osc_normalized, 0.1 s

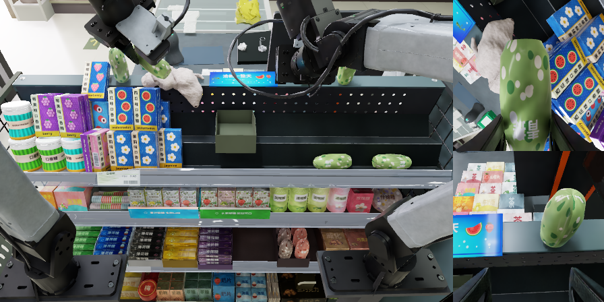R 333 -158 215, 78 -6 -62, -7 -100 2, 57. L 305 144 273, 34 -16 -92, -68 63 -37, 34. Camera -232 2 566, 69 -2 -72, -2 -100 1

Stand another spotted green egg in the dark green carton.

[0.009, -0.020, 0.002, -0.002, -0.004, -0.002, -0.14, 0.000, 0.000, 0.000, 0.000, 0.000, 0.000, 0.40]
